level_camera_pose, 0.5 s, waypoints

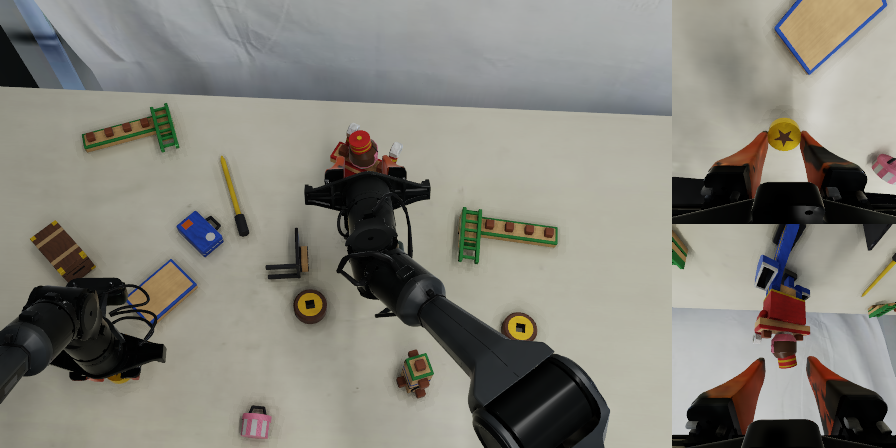R 40 794 499, -2 49 87, -100 1 -3, 56. L -312 940 249, -1 100 -4, 100 1 4, 42. Camera 989, 0 89 46, 100 0 0
R510699375498549587400501497056 L422735312499600496600501504042

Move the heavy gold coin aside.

R509699374498549587400501497057 L416736308500600499599500514000
